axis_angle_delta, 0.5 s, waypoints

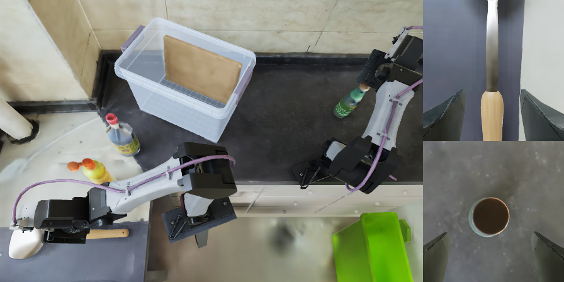R 166 -427 207, 51 -57 -64, -74 -67 0, 66. L 60 580 118, 17 71 -69, 96 -27 -4, 45. Camera -168 275 895, 40 -17 -90, -35 -94 2

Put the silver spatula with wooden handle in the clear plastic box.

right position: 0.0 0.0 0.0; rotation: 0.13 -0.55 0.83 0.1; gripper: 6.6
left position: -0.2 1.2 -2.1; rotation: -0.88 -0.43 -0.19 1.3; gripper: 4.5
